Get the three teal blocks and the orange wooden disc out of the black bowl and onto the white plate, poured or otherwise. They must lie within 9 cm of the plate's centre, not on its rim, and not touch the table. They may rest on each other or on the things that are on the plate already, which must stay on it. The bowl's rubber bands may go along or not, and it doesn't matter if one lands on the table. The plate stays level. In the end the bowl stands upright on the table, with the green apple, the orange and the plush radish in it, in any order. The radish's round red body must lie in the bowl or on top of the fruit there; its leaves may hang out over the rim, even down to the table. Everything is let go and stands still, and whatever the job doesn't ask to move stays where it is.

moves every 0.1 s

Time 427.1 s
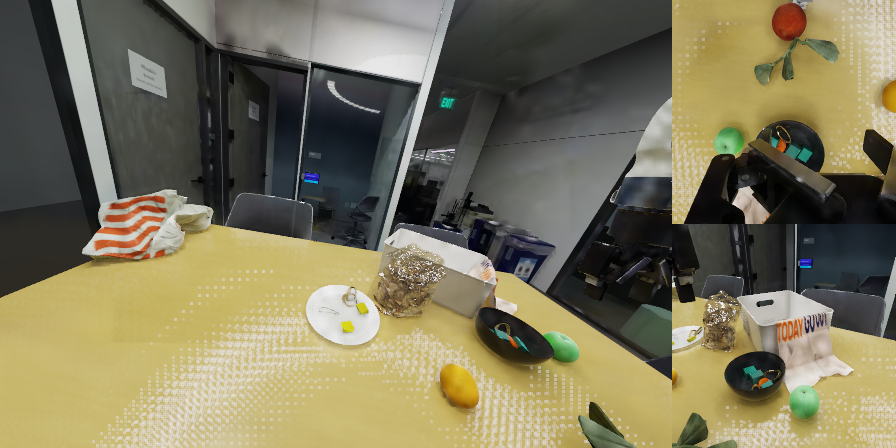C519 R638542320510599492401510497089e632469207

R496512507497496498492
R493523514494492497492
R487542526489486494480
R485557536486481492487
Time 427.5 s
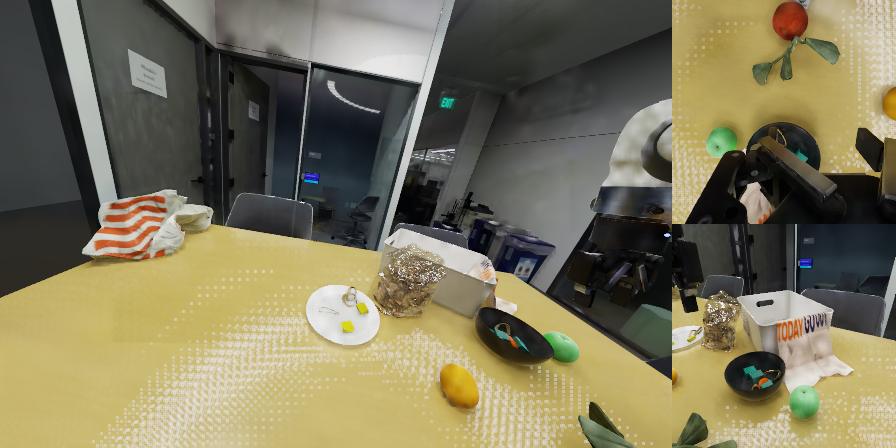C519 R636548323513598487401512490073e632466214

R482568545483478490474
R480573551481476490485
R481570553481476490473
R481566554482477491483
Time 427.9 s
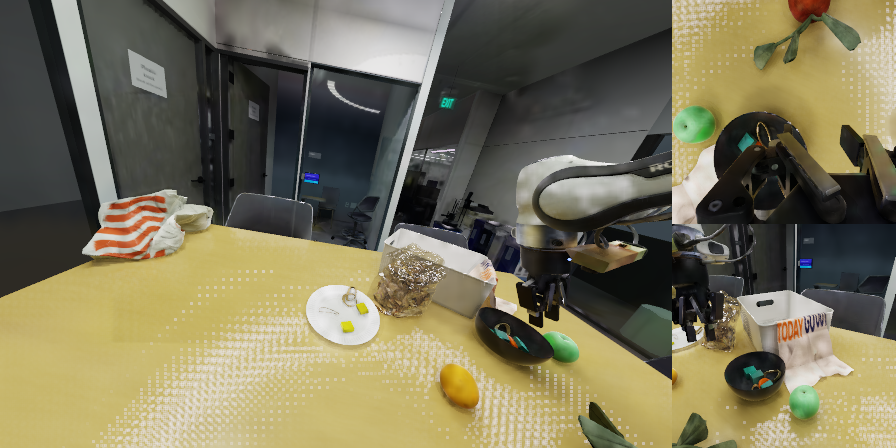C519 R630567332525594476407517469052e630462236

R484556549484480492482
R486547544487482493489
R490534536490486495500
R493524529493489496500
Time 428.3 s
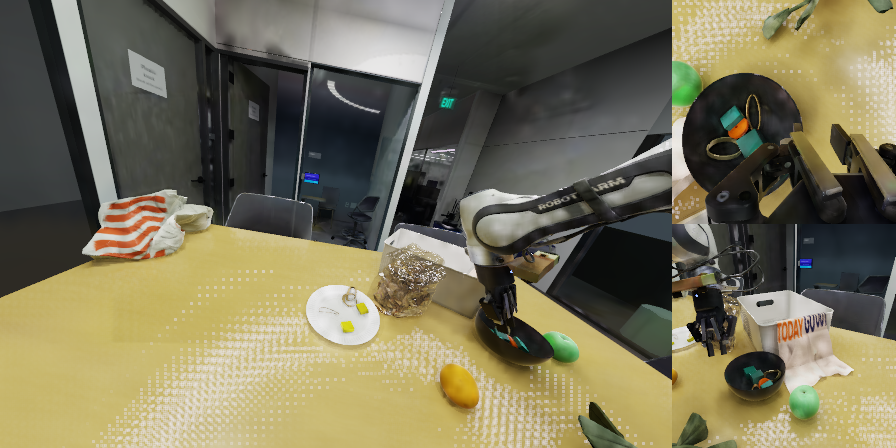C519 R626585343538587468416518449034e626466263

R496511521496493498500
R499501514498496499500
R500495509499497499500
R502493506
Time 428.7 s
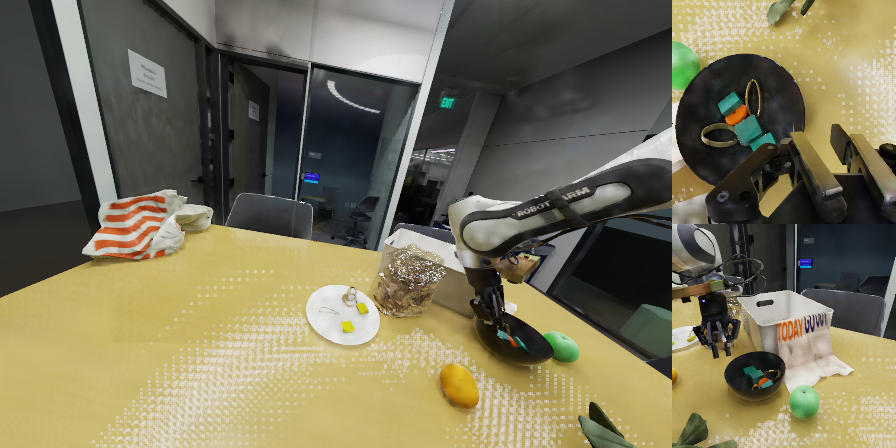C519 R624588346539586467418517446034e625468269

R502493504
R502494503
R501494502
R501496501
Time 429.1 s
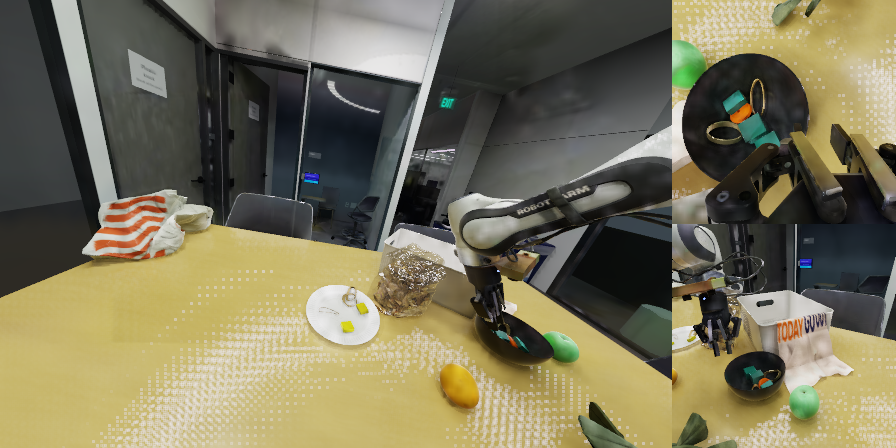C519 R625587347540586468419517445034e625468269

hold
hold
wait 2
R504509497
R508518494
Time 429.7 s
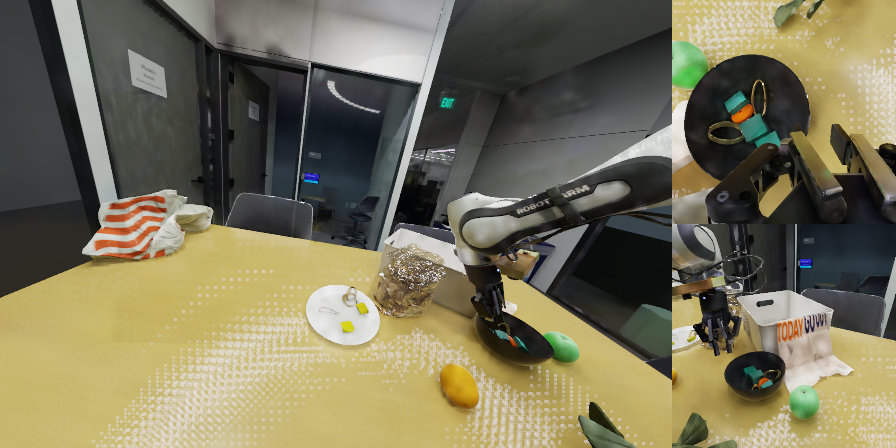C519 R625587347541585467419518444034e625468269

R514528489
R519537486
R520539487
R519537488
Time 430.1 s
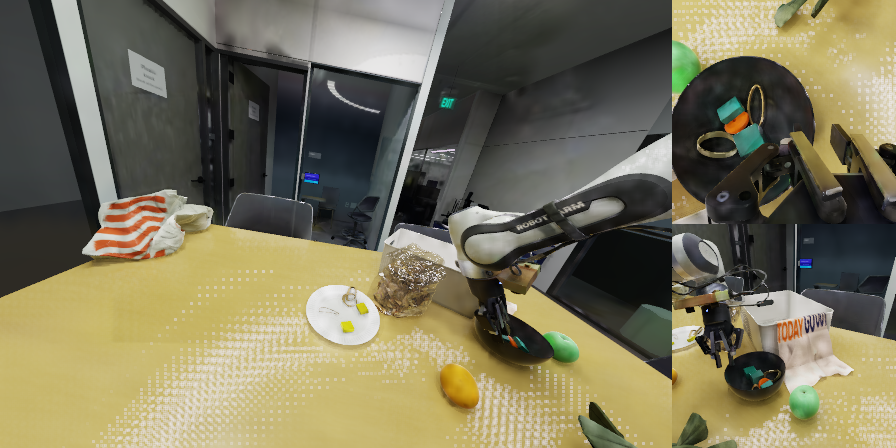C519 R630595344542584466420517443034e625469271

R513526492503501502500
R508516495503502502500
R504508498503502501500
R502505499504502501500
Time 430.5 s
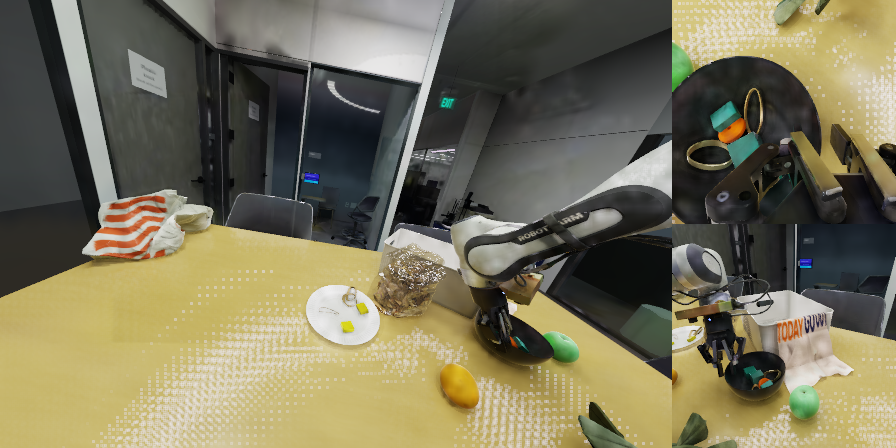C519 R632599342542584465420516443034e626470273

R502504499504501501466
R502504499504501501466
R502503498503502501470
R502501498502501501480
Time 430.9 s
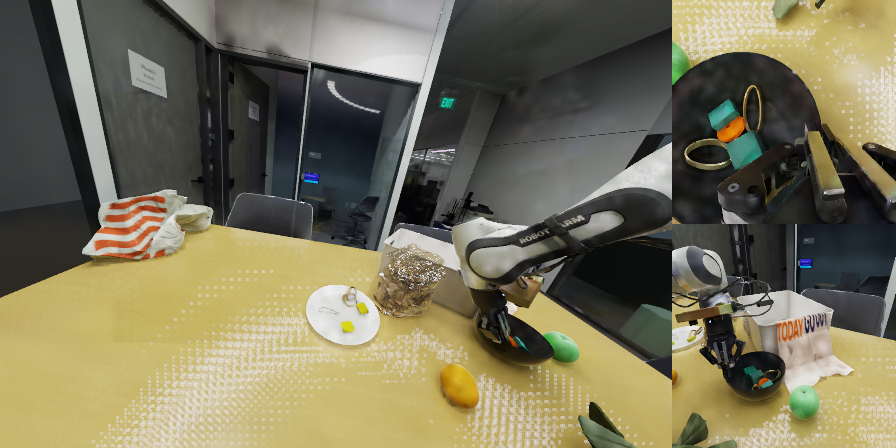C519 R632601342541585466419517444008e626470272

R502498498502501500490
R501497498501500500494
R500497498500500500494
R500497499500500500494
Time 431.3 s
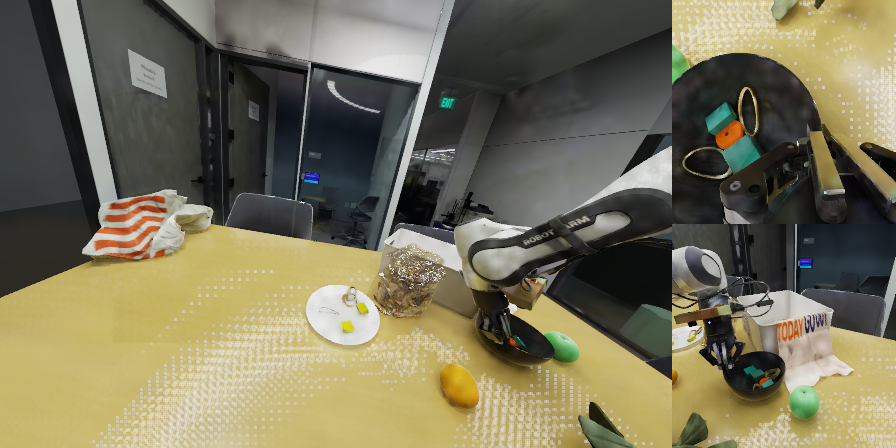C519 R632601342541585467419517444006e626469272

R500497501
R500498501
hold
hold
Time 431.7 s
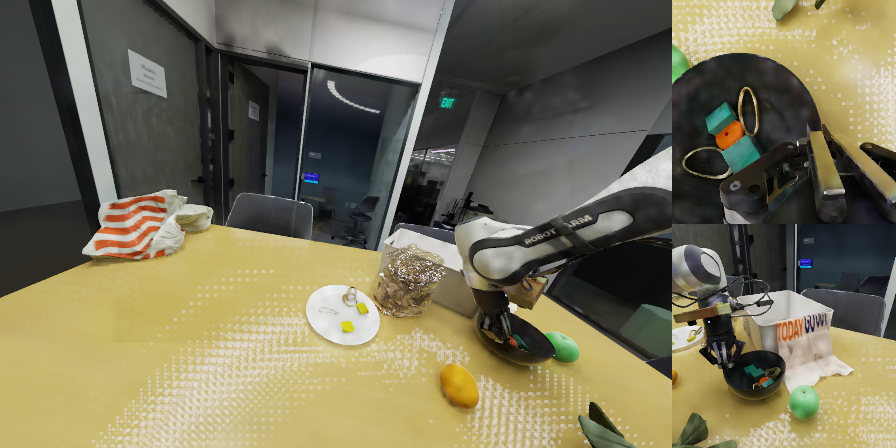C519 R632600342541585468419517444006e626469271

R500489500
R500479500
R500459500
R500442499
R486431494498502501494
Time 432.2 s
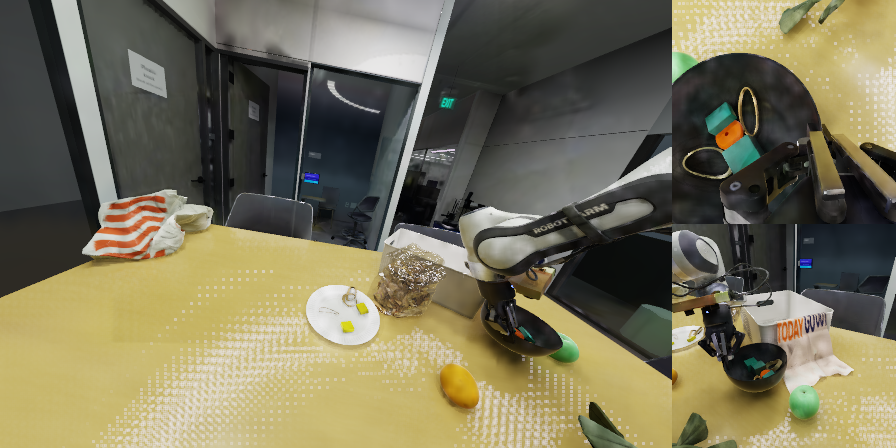C519 R633591342542585468419519445006e626467266

R471428490498504502494
R445447480498505504494
R427467473497506505494
R415485467497507505494
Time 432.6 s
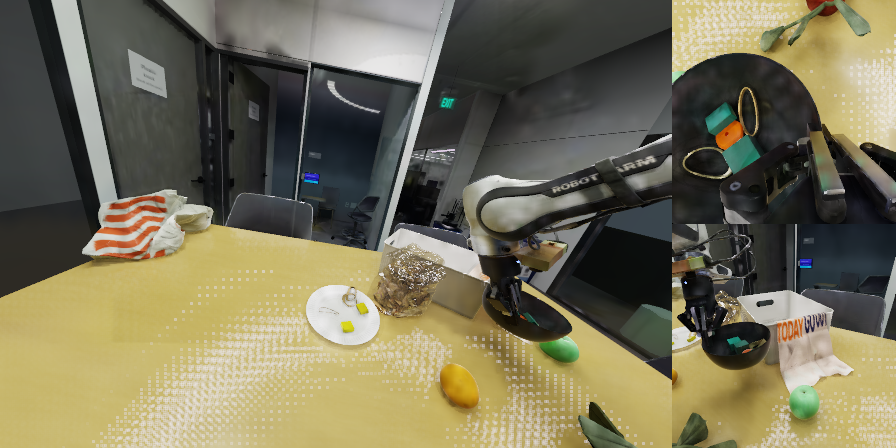C519 R620575337537587467415517450006e626464256

R412493465497508505494
R412495466497508507494
R414493466497509508494
R414491470497509509494
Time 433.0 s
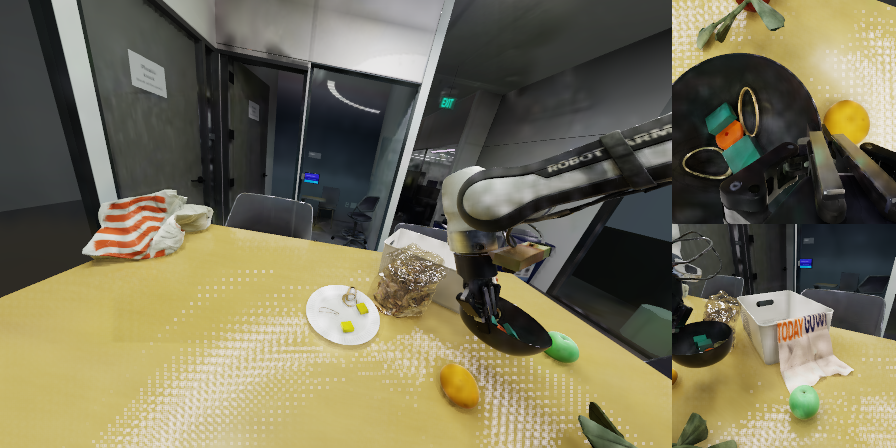C519 R594575328528589465411510456006e623464254

R413489474498509510494
R409489482498509511494
R407490489499509512494
R404493502500509513494
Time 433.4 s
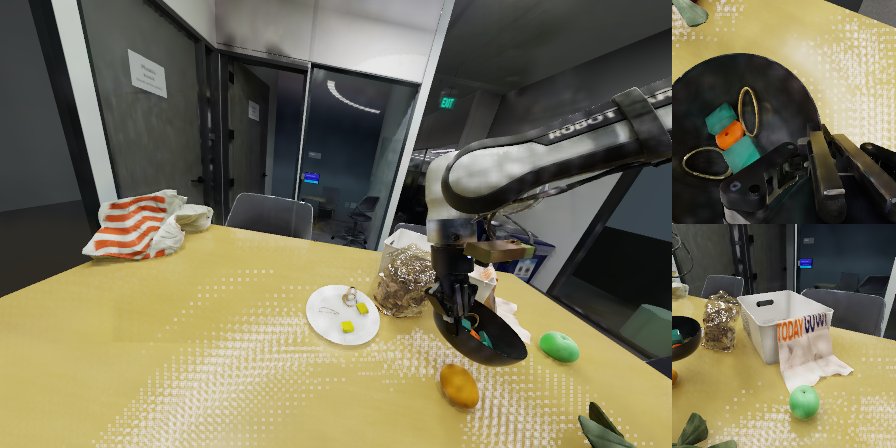C519 R570572321515592464407501464006e621464253

R402497511500508514494
R402500523499508515494
R402502530498508515494
R404503540498509516494
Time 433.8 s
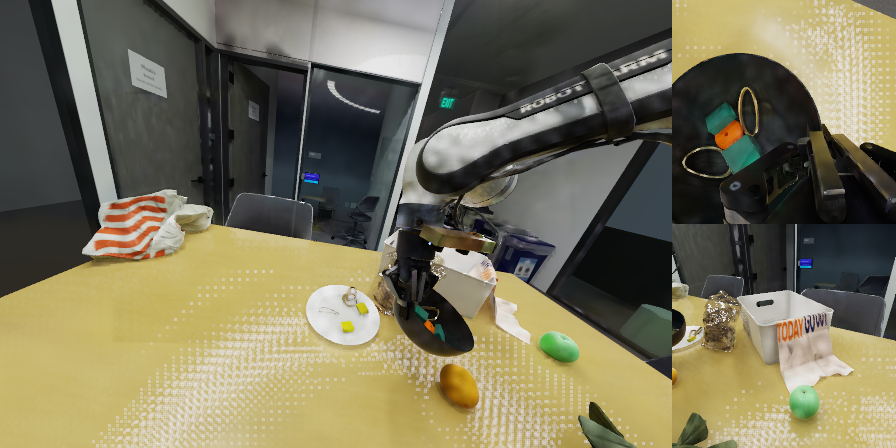C519 R548570325502595467405491469006e617466258

R405504546499509517494
R408504552499509518494
R410503555500508518494
R412503559500508518494
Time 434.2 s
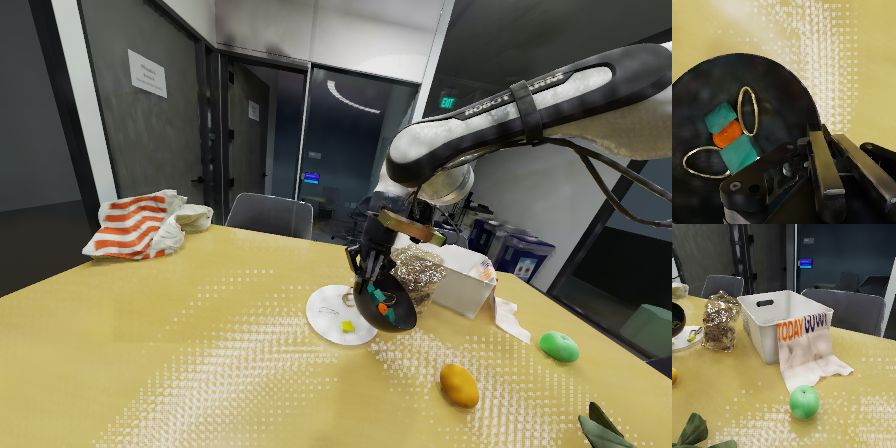C519 R523569341481594473406475477006e611472272

R413503561501508519494
R418504559501508519494
R422505556501507519494
R432505549501506517494
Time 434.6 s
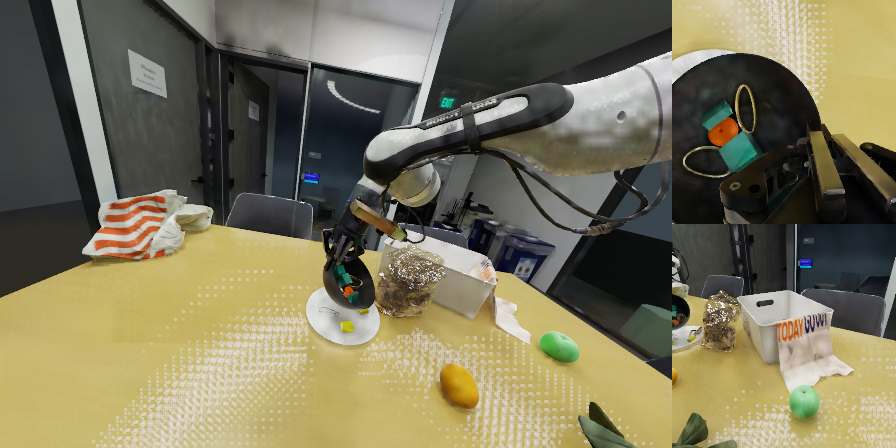C519 R504569358464591480410460482006e606480283

R439505542501505515494
R449505533500504512494
R457505525500503510494
R468505516499501508494
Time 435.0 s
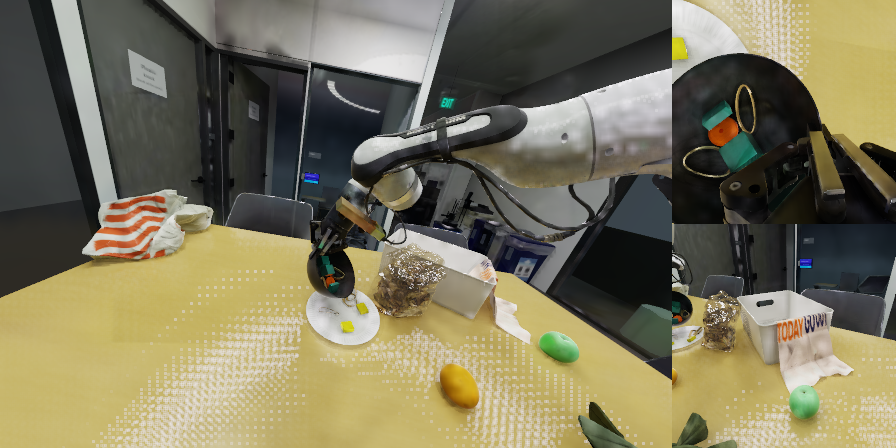C519 R494568368454588486414452485006e602486289

R476506509498501506494
R482506504497500504494
R484506502497500503494
R485506500497499503494
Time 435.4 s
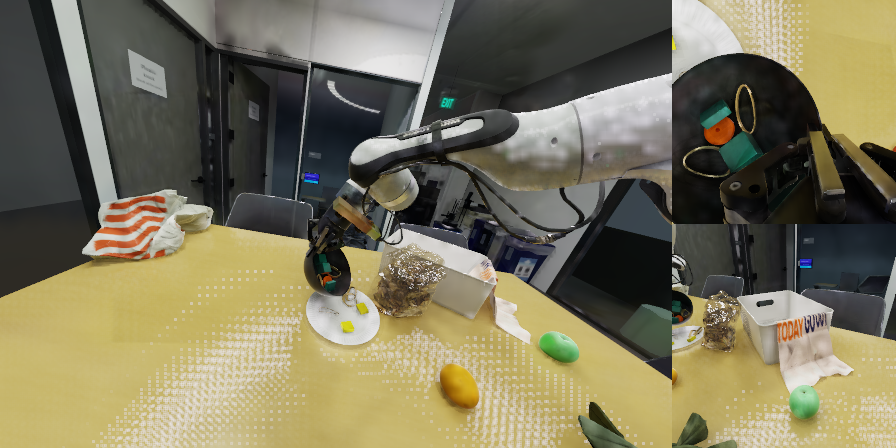C519 R491568369452587486414450485006e601488290

R486506500497499503494
R488507499497499502494
R492506500
R496503500
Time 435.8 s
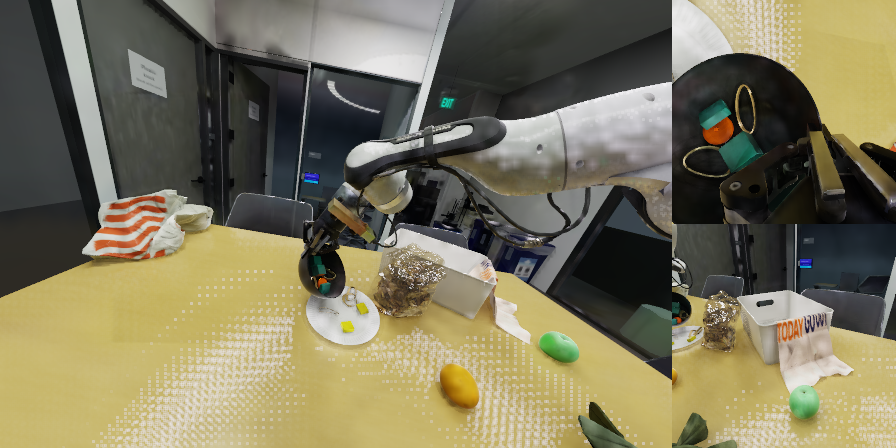C519 R488570369450585484415448487006e600490292

hold
R502497499
R504497498
R504498498
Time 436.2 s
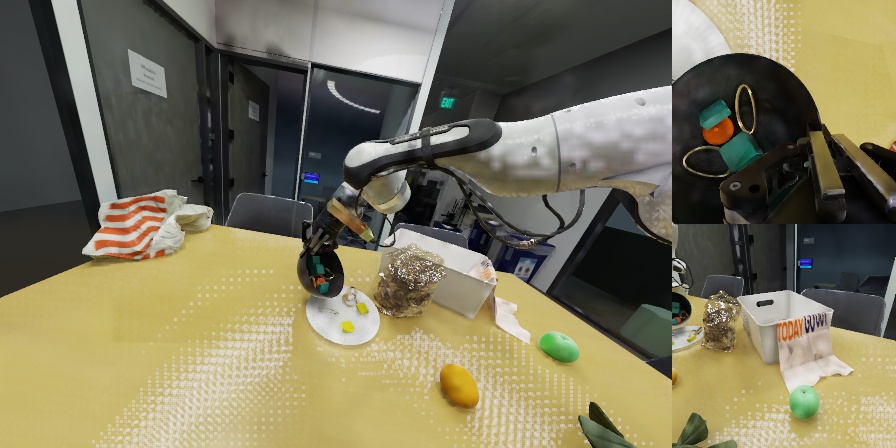C519 R487570370450585483416448486006e599491293

R504499498
R504500498
R504500499
R504500499
R503500499
R503500499
R503499499
R503499498
R503499498
R502500498
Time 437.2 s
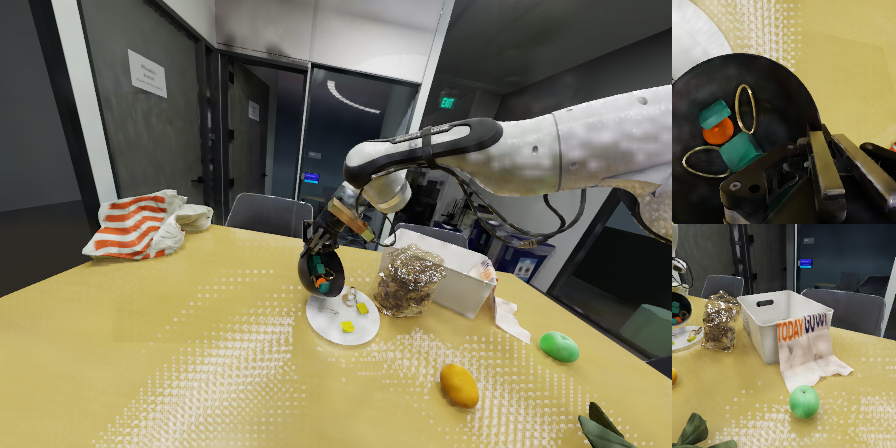C519 R488570370450585483416448486006e599491293

R502500498
R501501499
hold
hold
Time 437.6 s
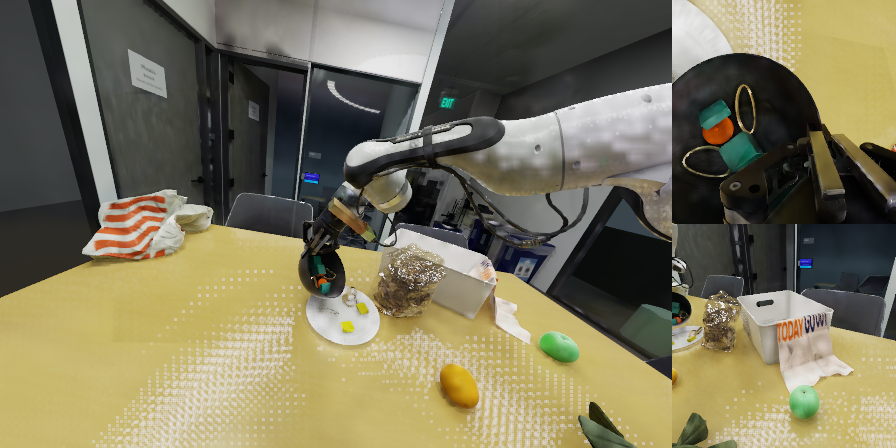C519 R488570369451585483415449486006e600490292

hold
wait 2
R504498498503500505494
R508497496505500510494
R515496494508501516494
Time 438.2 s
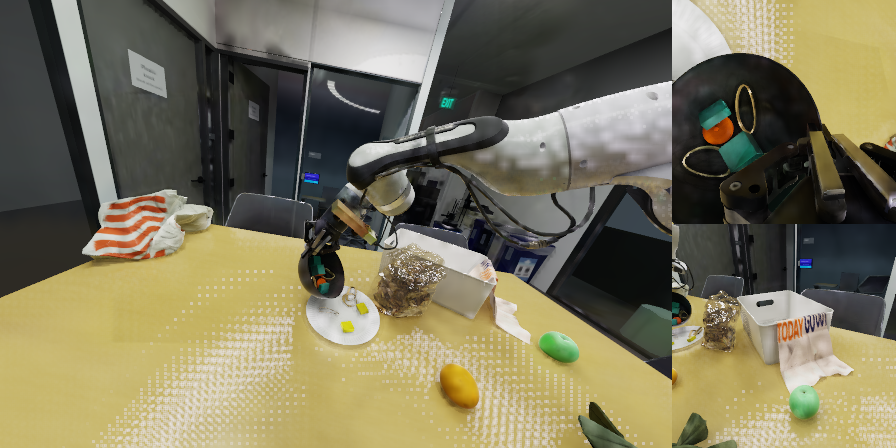C519 R488570369448584484418445485006e601489292

R521496490510501518494
R525496488510501518494
R526496486510501516494
R524495486510501515494
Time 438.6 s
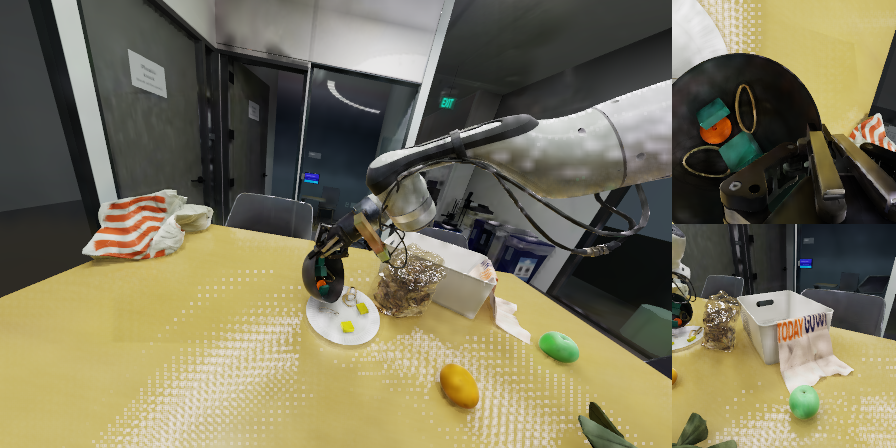C519 R494568367430571491432430480006e610481287

R522494487510501514494
R520493488510500514494
R520492489510500513494
R519491490510501514494
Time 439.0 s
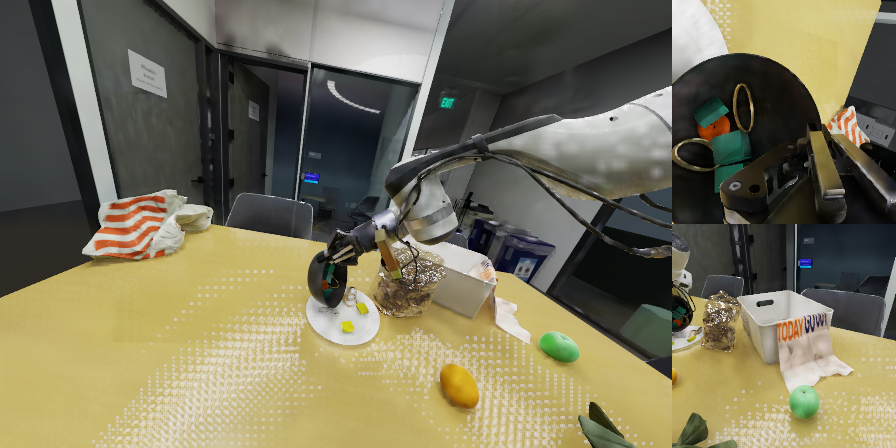C519 R501568363420559496443422475006e616477283

R519491492510501514494
R518490492510501514494
R518490492509500514494
R516488491509499514494
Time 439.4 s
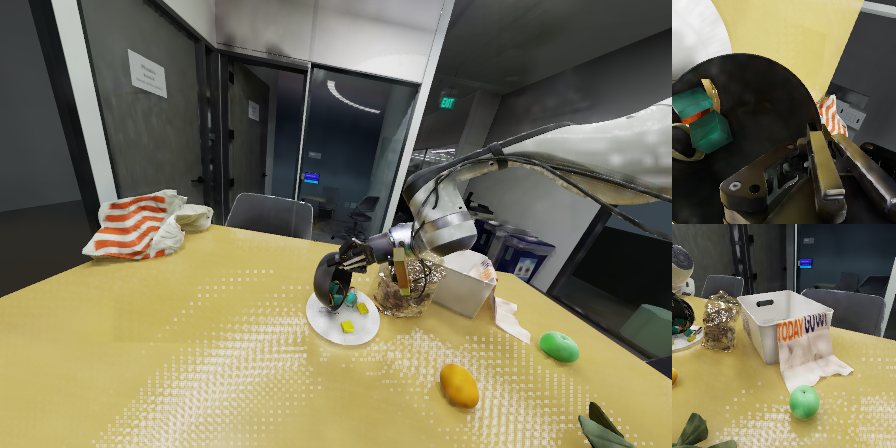C519 R507568361412548503454417469006e621474280

R515486490508499515494
R513484491509499516494
R512483491509498517494
R511483491509498517494
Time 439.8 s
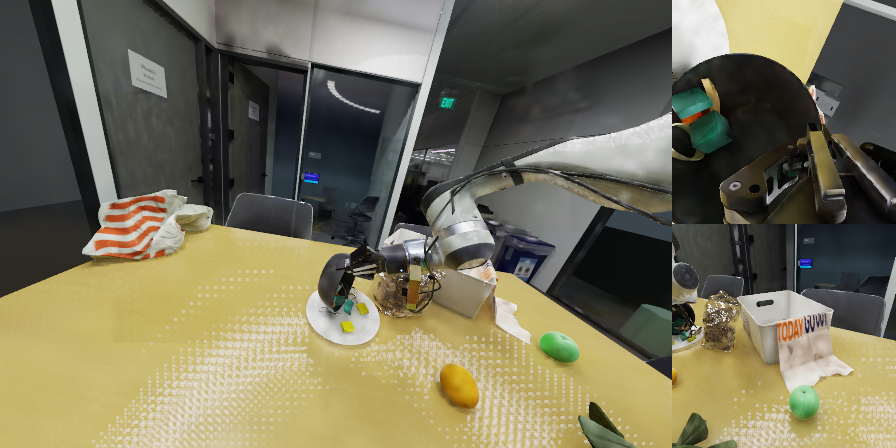C519 R513567358406534506466414462006e624472278

R510483492508498517494
R510484492508499517494
R509484493508499517494
R509485493509499517494
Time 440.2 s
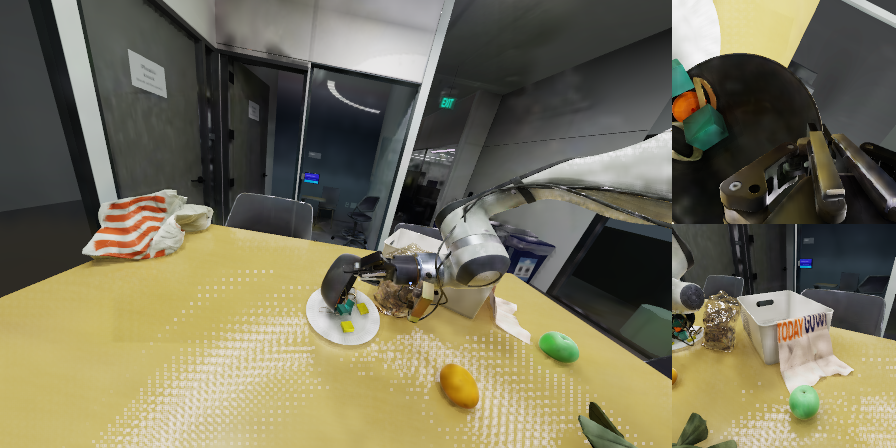C519 R517566356402519508479413456006e627472278

R509486494509499517494
R508488496508498516494
R506490497507498516494
R501490501504499512494
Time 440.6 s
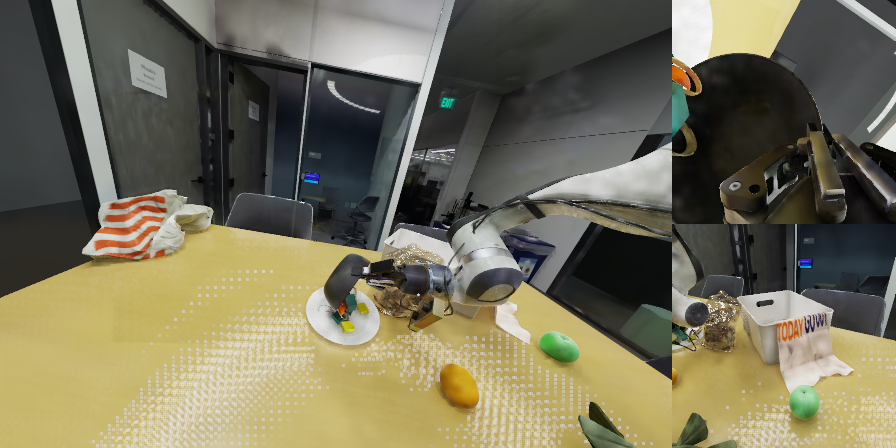C519 R522565353401507509490415449006e629473279

R497491503502499509494
R494490504501499506494
R492489504501498505494
R492489504501498505494
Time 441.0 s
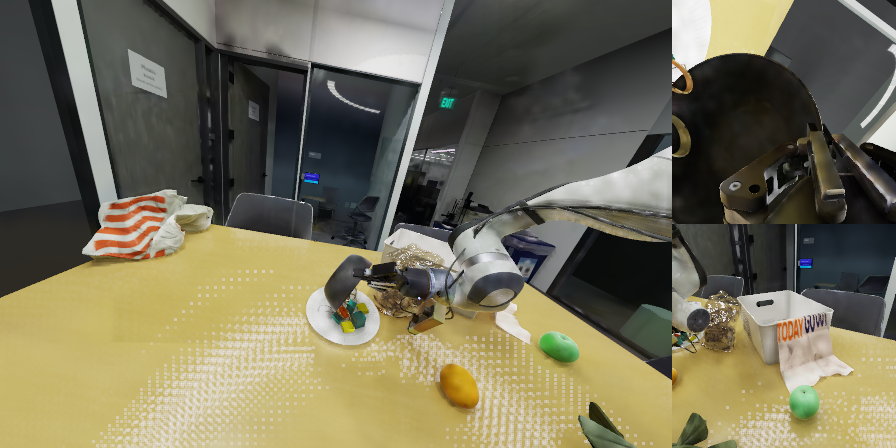C519 R522565353400504509492415448006e631474280

R493489505501498505494
R493491505501499504494
R495494506
R496497504
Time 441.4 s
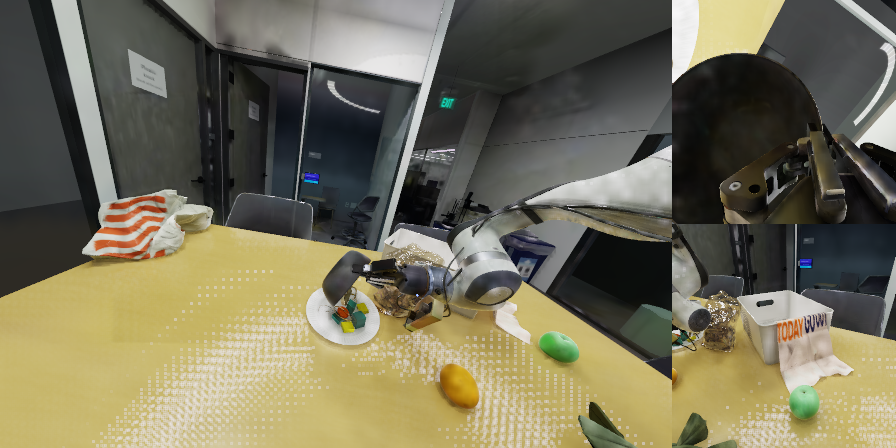C519 R521563354400501508495415448006e631474281

R497499502
hold
hold
hold
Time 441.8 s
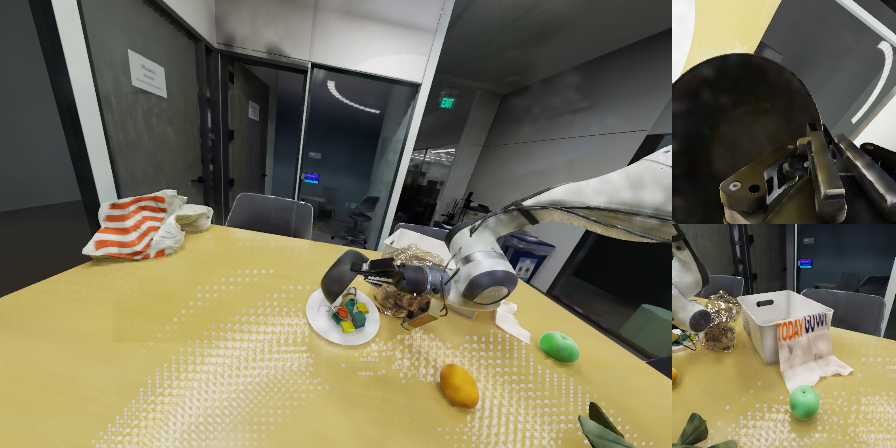C519 R520563354400499508496415448006e631475282

hold
hold
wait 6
R499490500498500495494
R498478500496500490494
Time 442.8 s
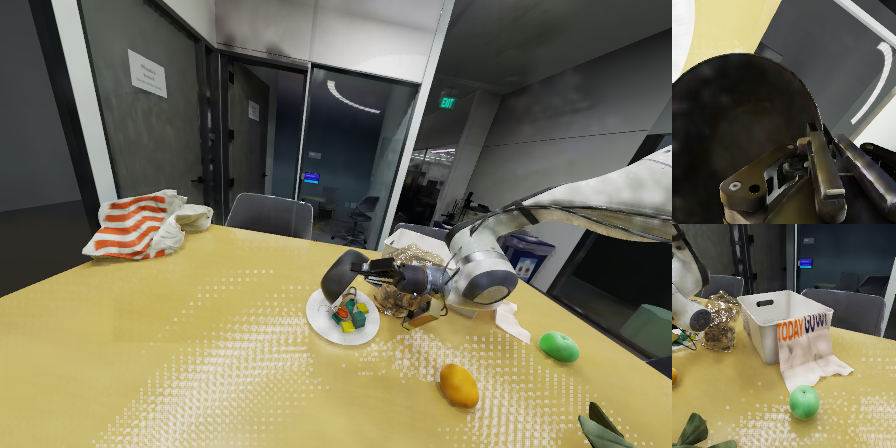C519 R520562354400500508496415448006e631474280

R510471495491500481494
R523465489488500473494
R542476481486501465494
R556489473485502460494
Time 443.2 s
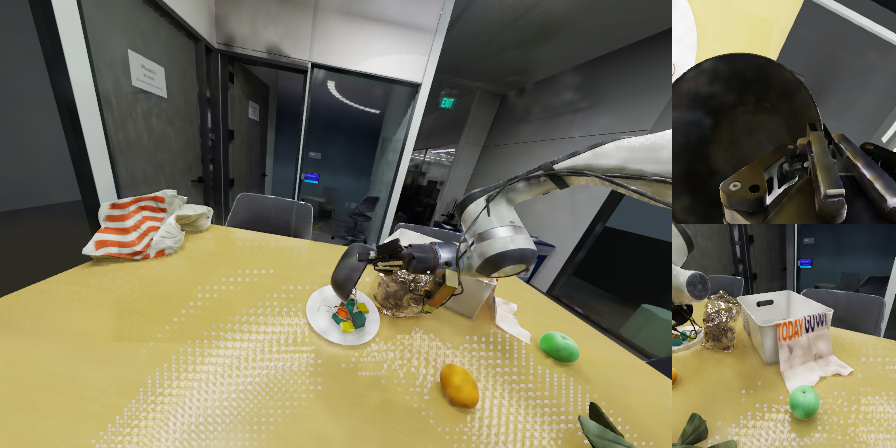C519 R525555352402522502479412457006e625467265

R567503468484504458494
R573511467483505458494
R576515470483506459494
R576516472483505460494
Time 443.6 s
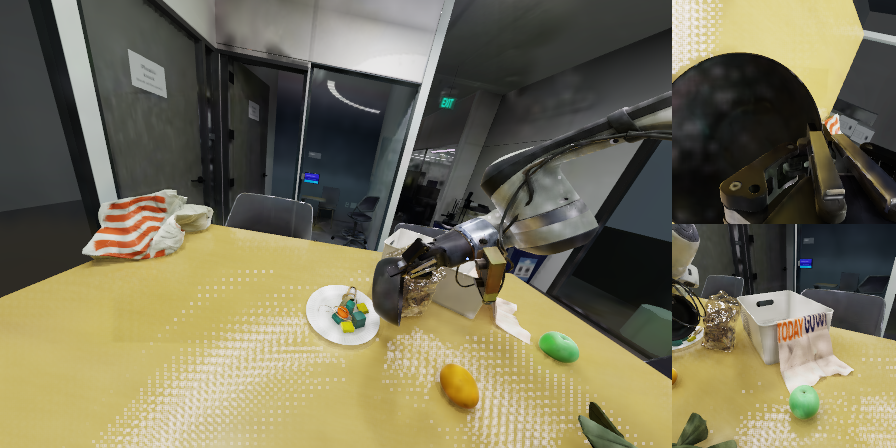C519 R542558345418556496447421468006e617463244

R577518476483505462494
R577519479482505463494
R578522484482505464494
R578523489482504464494
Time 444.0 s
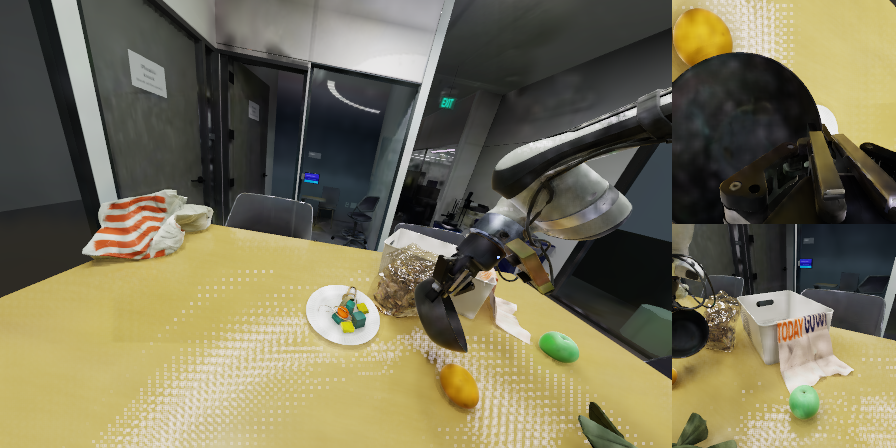C519 R569568337451586484416449483006e613464238

R577523495483503465494
R575524500483503465494
R573526504482503467494
R572527506482503469494
